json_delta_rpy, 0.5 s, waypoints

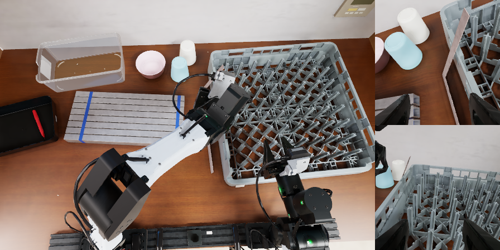R 244 -228 191, 99 11 -10, 12 -99 6, 48. L 425 -62 171, 82 -1 -57, -18 -95 -24, 52. Camera 71 25 795, 37 -2 -93, -4 -100 0

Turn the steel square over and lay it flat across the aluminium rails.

{"right": {"position": {"x": 0.0, "y": 0.0, "z": 0.1}}, "left": {"position": {"x": 47.4, "y": -48.7, "z": -4.1}, "rotation": {"roll": 6.4, "pitch": -9.4, "yaw": 7.8}, "grip": 0.56}}
